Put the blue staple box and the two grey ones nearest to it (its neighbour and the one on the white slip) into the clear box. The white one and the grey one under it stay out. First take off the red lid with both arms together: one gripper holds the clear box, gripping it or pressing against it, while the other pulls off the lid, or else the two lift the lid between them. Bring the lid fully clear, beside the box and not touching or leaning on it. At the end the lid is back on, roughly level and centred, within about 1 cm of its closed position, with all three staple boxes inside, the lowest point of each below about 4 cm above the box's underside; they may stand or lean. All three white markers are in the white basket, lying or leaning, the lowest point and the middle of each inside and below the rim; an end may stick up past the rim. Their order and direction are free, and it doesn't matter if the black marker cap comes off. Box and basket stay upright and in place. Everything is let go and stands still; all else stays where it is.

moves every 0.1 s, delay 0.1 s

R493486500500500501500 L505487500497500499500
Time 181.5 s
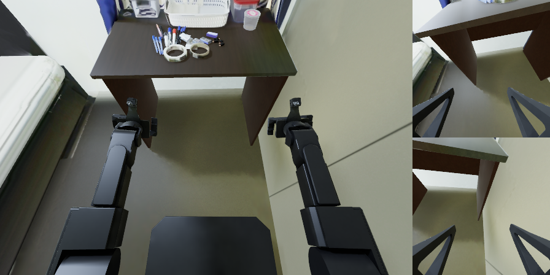C560 R577634350511555583599484497099e581608233 L437633350489553584598518502099e432608233

R486471501500499502500 L509473500494499498500
R479451504504499503500 L516451504496500496500
R472444505504498505500 L521440509497500495500
R467440505504498505500 L523435511498500495500
R469435507506498504500 L525437509497500494500
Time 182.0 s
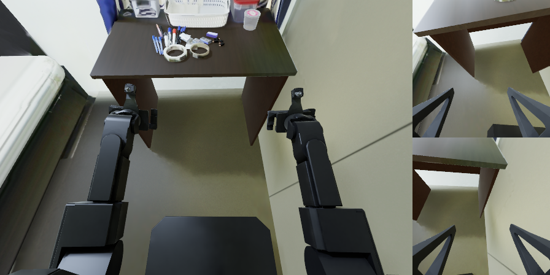C560 R571622348510559580599488497099e578609234 L441621348490567573599514501099e433608238

R470436506506498505500 L524439507496500495500
R471438505505498505500 L525439507496501495500
R471438505505498504500 L525440507496501494500
R471438504505498504500 L524458506496500494500
R481458504505498503500 L516467506499500496500
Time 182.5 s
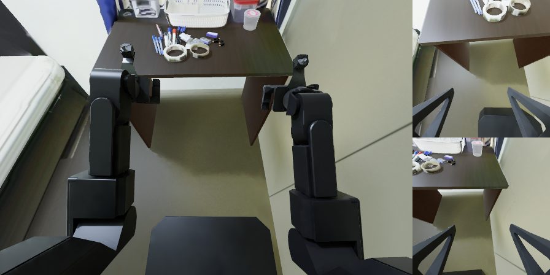C560 R559596349505559581600495497099e572609243 L451596349496578563600506499099e437605254

R490478504505499501500 L509481502
R497495500e505491499 L502482501
R487477499499499502500e499489512 L509464502497500498500
R478457500499498502500 L517448502493500496500e342337592
R483454505505498502500 L492458498494500510500e364350579
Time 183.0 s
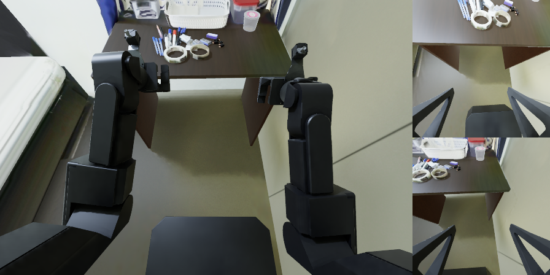C560 R550587347504560580600497497099e565605246 L458585349508578562600492497099e427595261

R488471504506498502500 L478484490491496509500e415389546
R496495500 L477507487491495509500e457438516
R496499500 L485503496499499507500
R496498500 L503498499
R496498500 L503498499
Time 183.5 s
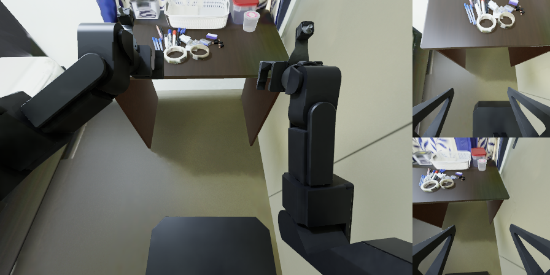C560 R547578348503555583600499498099e563604252 L453578348500582557600501500099e396562279

R496498500 L502498499
R497498500 L502499499
R498498500 L502499499
L502499499
L502499499
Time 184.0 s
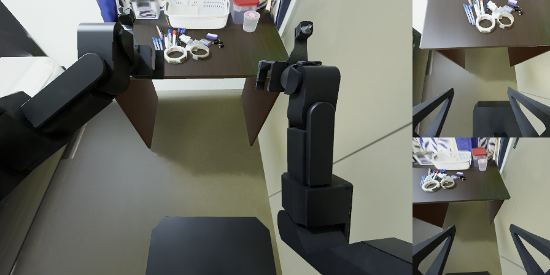C560 R547578348502555583600499498099e562604251 L453578348500582558600500499099e396563279

hold
Le505508498
Le511519492
Le516527485
Le519529481
R500498499 L496496500497497500500e517521483
R500491500 L495489501498497500500e513510488
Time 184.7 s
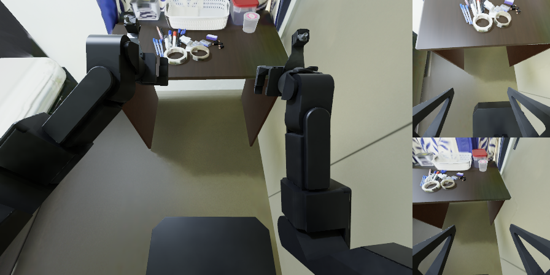C560 R546582348502554584600499498099e562604248 L455583347502581558600500497099e402574274

R501485500 L493482503e511506490
R501483500 L496483500e512507489
R501484499 L496484500e512505490
R501485499 L495483501e513506490
R501485500 L496484500e515507489
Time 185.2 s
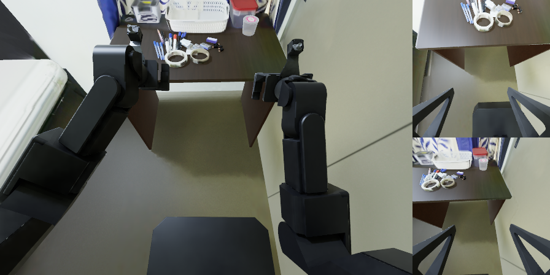C560 R549593350501554584600499499099e566612247 L458593349501581559600500498099e412590270

R501483500 L497484500e518508488
R502483500 L497483500e522511486
R501483499 L500485499e527513485
R501484500 L499485499e531514484
R501482500 L499485499e537514483
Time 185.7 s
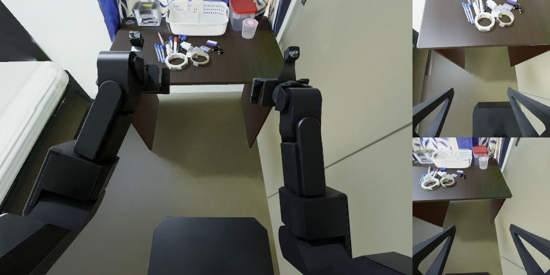C560 R549592347501555583600499499099e566607242 L457592347500581558600500499099e420592263

R501483500 L498485499e542514483
R501484500 L498485498e546512484
R501484500 L499487498e548509485
R501485500 L498488497e550506487
R501486500 L498491497e550503489
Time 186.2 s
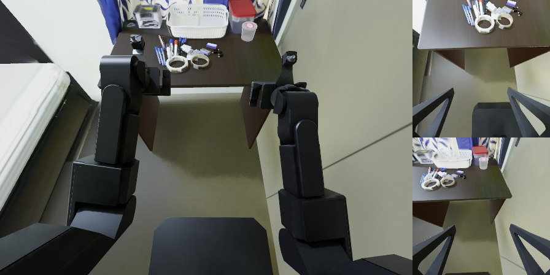C560 R548594346502555583600499498099e564607240 L456593347501581559600500498099e434600257

R501489500 L497495496e521496492
R501491500 L497499495e521495492
R501494500 L494502495497502504500e501495493
R501495500 L495505495497499500500
R501498500 L495506495497502505500
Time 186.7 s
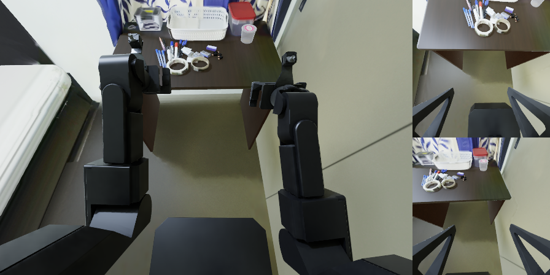C560 R553594350502555583600499498099e568607244 L462592352504580559600496499099e447602261

L491506496498500505500
L491507496498500504500
L492507496498501504500
L492507496498501504500
L492507496498501504500
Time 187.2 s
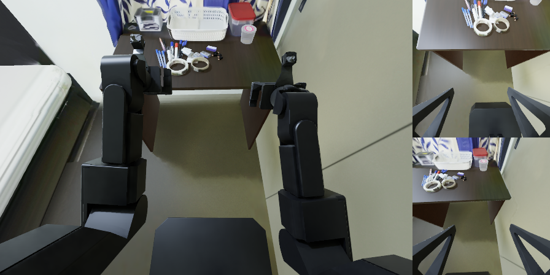C560 R553594350502555583600499498099e568607244 L463593352504581559600497499099e445601261

L493505496498500503500e511503494
L498503498e511502496
L504500499
L505499500
L502499500
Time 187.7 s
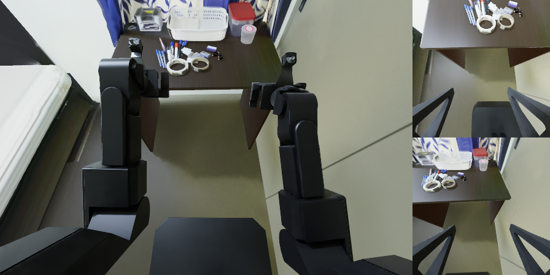C560 R553594350502555583600499498099e569607244 L460594351501581558600499499099e446602260

Le504500499
Le504500499
Le504500499
B505501498
B510502497
B515503497
R500498500 B518504496
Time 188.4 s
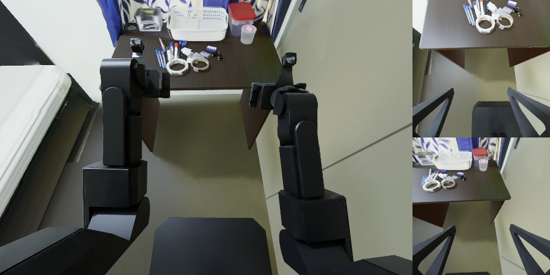C560 R553595351502555583600499498099e569607244 L461594351501581558600500499099e446602261

R500498500 B520504496
R500498500 B520504496
R500498500 B520504497
R500498500 B520504497
R500498500 B520505497
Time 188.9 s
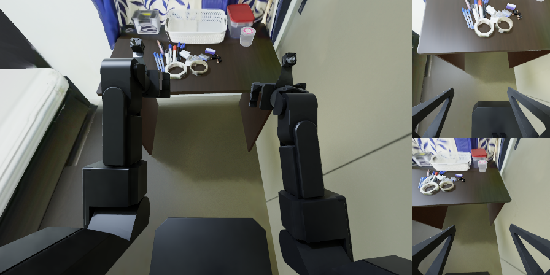C560 R551595349502555583600499498099e567607243 L459595350501581558600500499099e445603259

R500498500 B520505497
R500498500 B520505496
R500498500 B520505496
R500498500 B520504496
R500498500 B520504497
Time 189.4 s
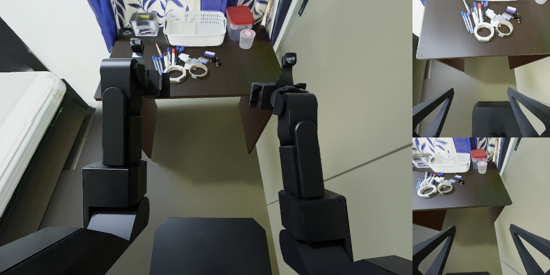C559 R550594350502555583600499498099e565607243 L457594350501581558600500499099e443602259

R500498500 B520504497
R500498500 B520505497
B520505497
B520505496
B520505496
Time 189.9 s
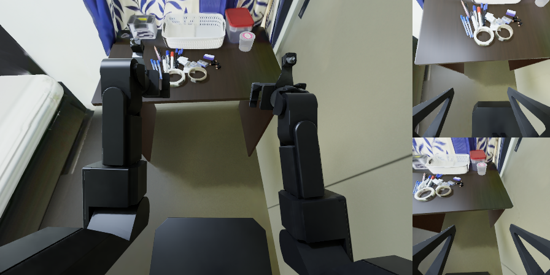C560 R548598352502555583600499498099e563611246 L455598353501581558600500499099e441606262

B520504496
B520504497
B520504497
B520505497
B520505497
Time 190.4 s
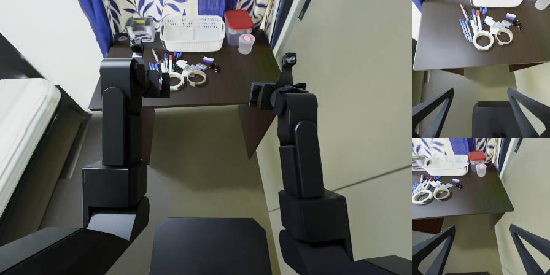C560 R544599349502555583600499498099e560611243 L451598350501581558600500499099e437606259

B519505496
B519505496
B519504496
B520504497
B520504497
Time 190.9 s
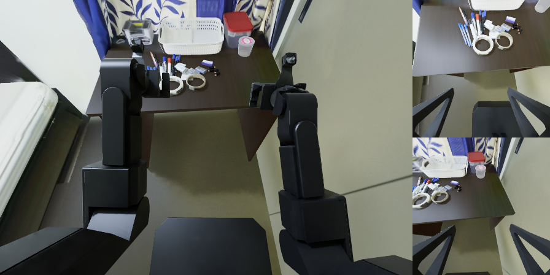C560 R550596350502555583600499498099e565608243 L457596350501581558600500499099e443603259

B520505497
B520505497
B520505496
B520505496
B520505497
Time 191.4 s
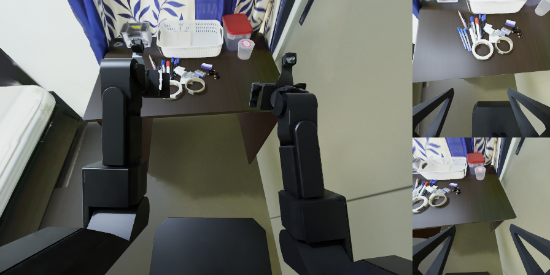C560 R546599349502555583600499499099e562612243 L453599349500581558600500499099e439607258

B520504497
B520504497
B520504496
B520505496
B520505496
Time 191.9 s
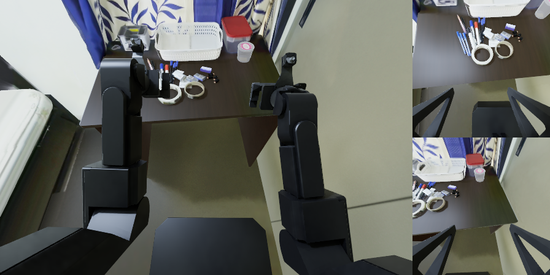C560 R549596349501555583600499499099e566609242 L456596348500581558600500500099e443604257

B520505497
B520505497
B520505497
B519504497
B519504496
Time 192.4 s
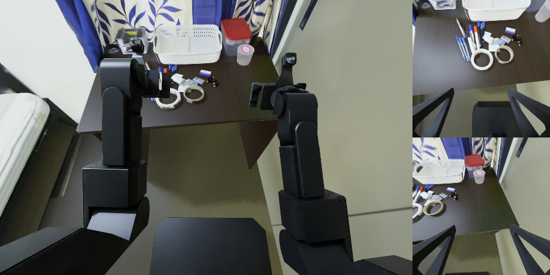C560 R549595350502555583600499499099e566607243 L457595350500581558600500499099e443602259

B519504496
B520505496
B520505497
B520505497
B520505497
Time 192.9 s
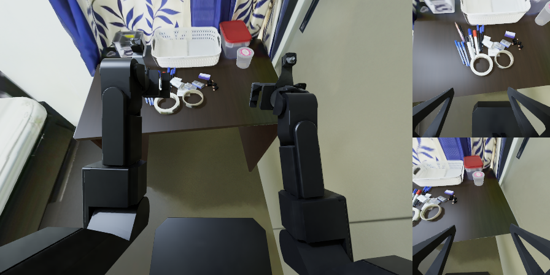C560 R552595350502555583600499499099e568607243 L459595350500581558600500499099e446603259

B520505497
B520504496
B520504496
B520504496
B520505497
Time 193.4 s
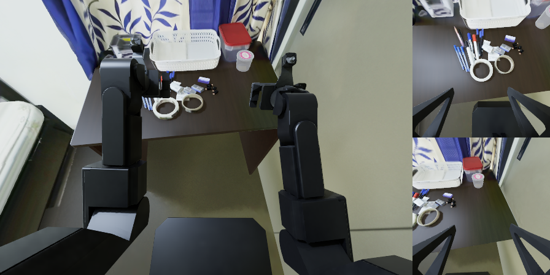C559 R548594351501555583600499499099e565606245 L455594350500581558600500500099e442601259

B520505497
B520505497
B520505496
B520504496
B520504497
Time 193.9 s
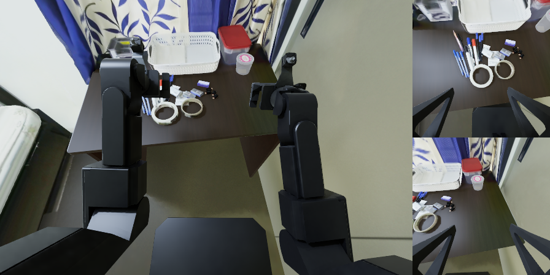C559 R549595350501555583600499499099e566608244 L456595349500581558600500500099e443603258

B519504497
B519505497
B519505497
B520505496
B520505496
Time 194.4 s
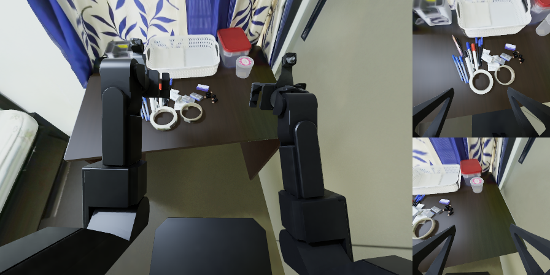C559 R549596350501555583600499500099e567608244 L456596349500581558600500501099e444603258

B520505496
B520505496
B520504497
B520504497
B520504497
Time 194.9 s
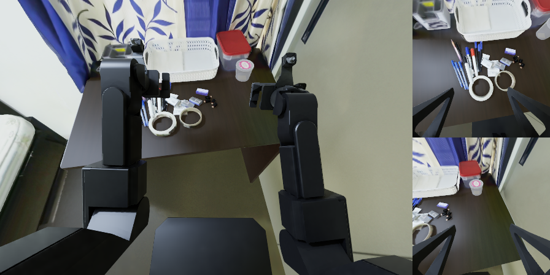C560 R549597353501555583600499499099e566609247 L457597352500581558600500500099e443604261

B520505497
B520505496
B520505496
B520505496
B520505497
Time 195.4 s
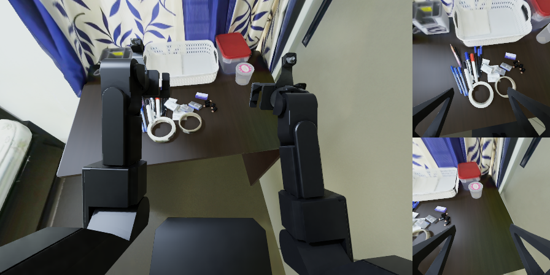C560 R548597351501555583600499499099e564610245 L455597350500581558600500500099e441605259

B519504497
B519504497
B519504496
B520505496
B520505496
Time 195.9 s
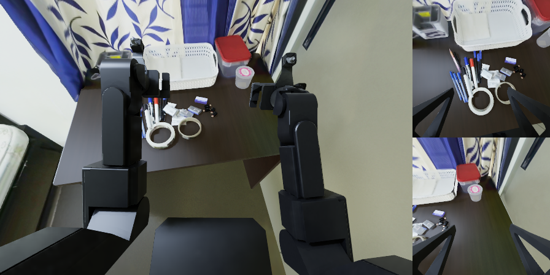C560 R550598353501555583600499499099e566610246 L457598352500581558600500500099e444605261

B520505497
B520505497
B520505497
B520505496
B520504496
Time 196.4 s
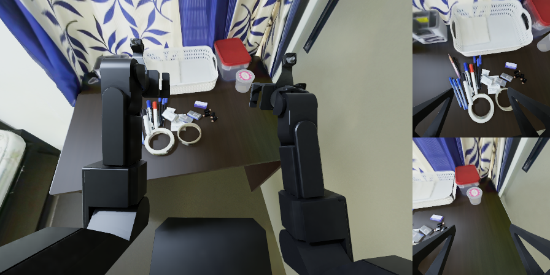C560 R549595349502555583600499499099e566607243 L457594349500581558600500499099e443602258

B520504496
B520504497
B520505497
B519505497
B519505496
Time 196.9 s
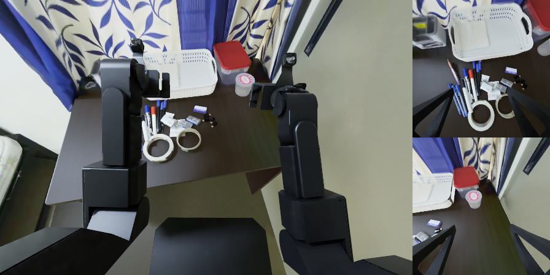C560 R550596350502555583600499498099e565608244 L457596351501581558600500499099e443603260

B519505496
B520504497
B520504497
B520504497
B520505496
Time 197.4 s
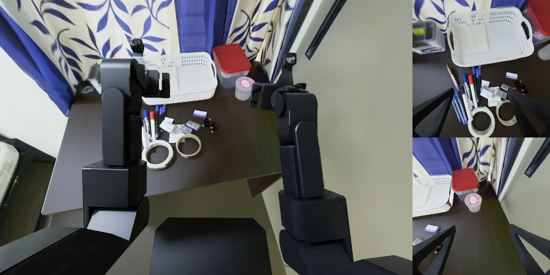C559 R549594349503555583600499497099e563606243 L456594351501581558600500498099e441601260

B520505496
B520505496
B520505497
B520504497
B520504497
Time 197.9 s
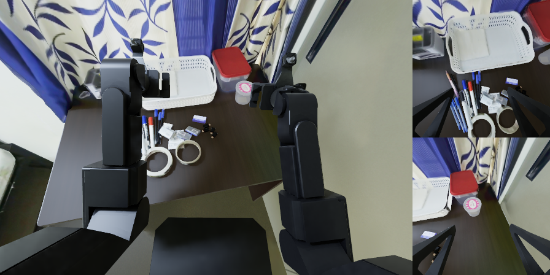C560 R552595350501555583600499499099e569607244 L460595350500581558600500500099e446602259

B520504497
B520504496
B520505496
B520505497
B519505497
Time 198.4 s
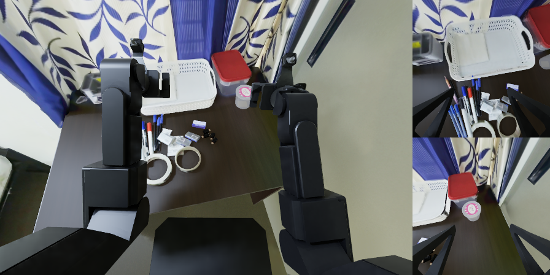C560 R548598348501555583600499499099e564610242 L455598348500581558600500500099e441605257

B519505497
B519504496
B520504496
B520504496
B520504497
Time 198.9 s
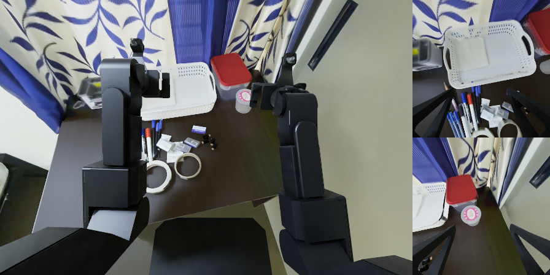C560 R554595351501555583600499499099e570607245 L461595351500581558600500500099e447603259

B520504497
B520504497
B520504497
B520504496
B520504496
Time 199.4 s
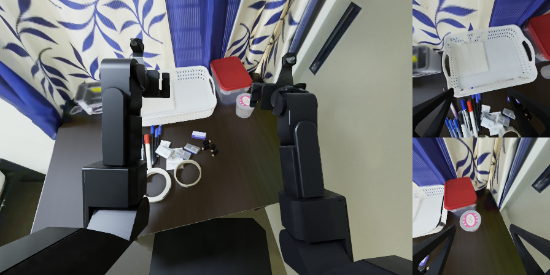C560 R549597348502555583600499498099e565609242 L457597349501581558600500499099e442604258

B520504496
B520504497
B520504497
B520504497
B520504496
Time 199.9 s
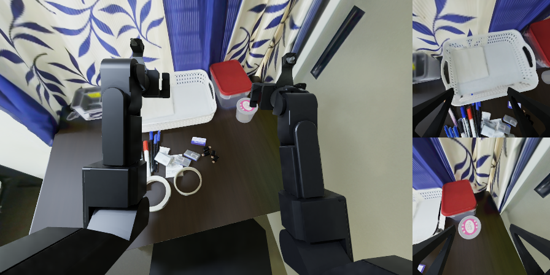C560 R548595348501555583600499499099e564608241 L455595348500581558600500500099e442603257

B520504496
B520504497
B520504497
B520503497
B520503496
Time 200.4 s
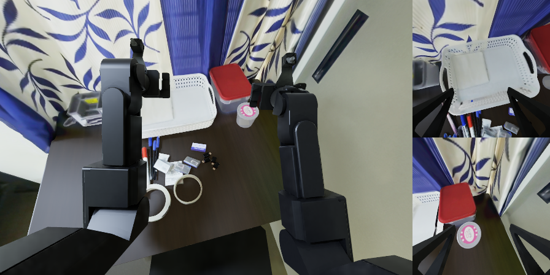C560 R552594349502555583600499498099e568607242 L460594349501581558600500499099e445602258

B520503496
B520503496
B520503497
B515502498
B510501499
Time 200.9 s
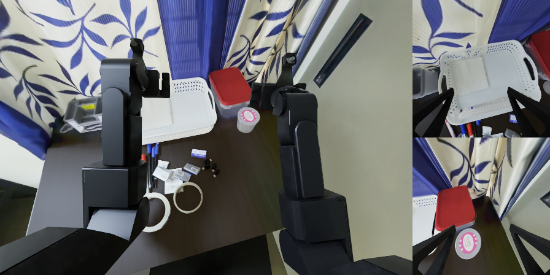C560 R548597349501555583600499499099e564610242 L455597349500581558600500499099e442605257

B505500499
hold
hold
hold
R498503509498495501482 L514502504502499499486
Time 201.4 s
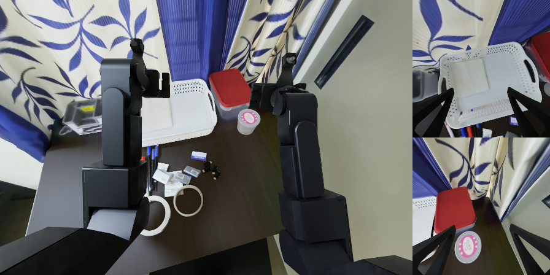C560 R546599347501555583600499499099e563611242 L453599347500581558600500500099e441606256

R497507519495489502482 L528505508503498497486
R504506518496493500491 L531507504501500496494
R508505517497496500481 L537509504501500496481
R500509515496492502481 L534509506503498497480e517500501
R502511519494491502490 L546514505501499495490e519499501
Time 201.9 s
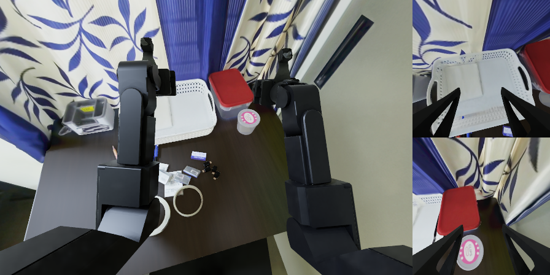C560 R543602353487559579599504514066e568608247 L461599351499577563600497505069e447607257

R506507521495492501481 L546514505501500496480
R504508521495492501481 L545513506502499496480
R503511519495492502490 L545513506502499495489
R504511520494492502481 L546514504501500495481e517496505
R505511519494492502481 L544514504501499496481e511495507
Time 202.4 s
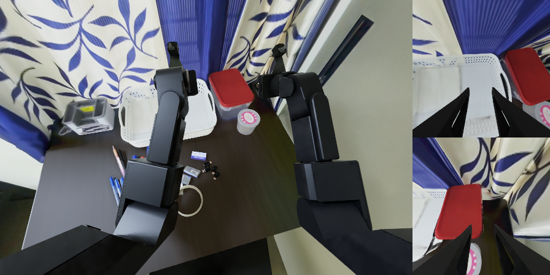C560 R542606362471564571595509531035e574604257 L480604355502573569599489509037e457606258

R505509519495493501490 L540511506502500498490
R505507512496496501500 L526506505
R502506510497496501480 L528500505501500497480e505493512
R500505509497496501480 L525497507503500497480e499492515
R502504510497497501493 L521497508503502500492
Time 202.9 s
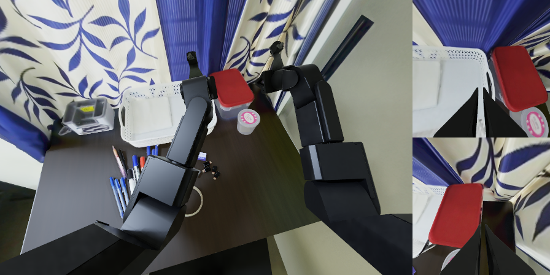C560 R542609368462568563591514540004e578599264 L494609357503571570598484512004e461605260

R501503508498496501500 L511501506
R501504506498497500500 L512500504501499499500e497493512
R501503505498498500500 L514496504e495492515
R499501505 L512494506503502502500
R500501505499498500500 L504498506
